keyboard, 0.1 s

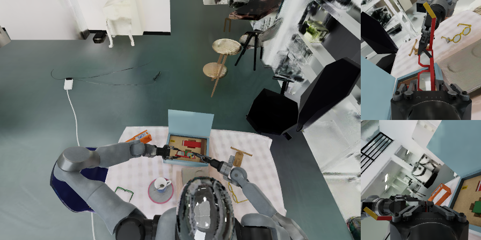R 100 1042 584, -85 5 52, 33 84 44, 5. L 12 1061 588, 84 51 19, -11 50 -86, 39. Camera 1258, 1 78 63, 100 -1 0

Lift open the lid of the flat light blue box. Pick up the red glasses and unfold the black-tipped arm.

R> x5 L> z13
